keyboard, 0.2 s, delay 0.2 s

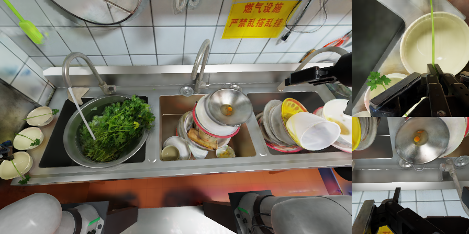R 384 303 302, -5 86 51, -100 -1 -7, 88. L -688 622 146, -8 100 1, -77 -5 -63, 5. Camera 937, 3 87 50, 100 -3 0

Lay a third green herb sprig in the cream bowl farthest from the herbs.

L> d1 z15
